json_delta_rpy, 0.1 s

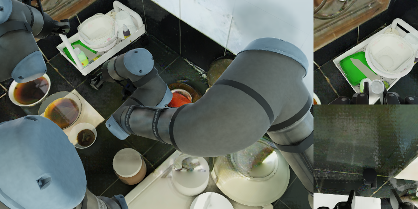R 583 311 80, 33 64 -69, -88 47 1, 55. L 620 387 273, 58 -2 -82, 11 -99 10, 19. Camera 11 -6 887, 49 10 -87, 5 -100 -9

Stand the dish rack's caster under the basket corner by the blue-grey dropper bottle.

{"right": {"position": {"x": 0.3, "y": 0.0, "z": -0.2}, "grip": 0.62}, "left": {"position": {"x": -3.9, "y": -4.3, "z": -3.5}, "rotation": {"roll": 0.9, "pitch": -0.8, "yaw": 0.0}, "grip": 0.00}}
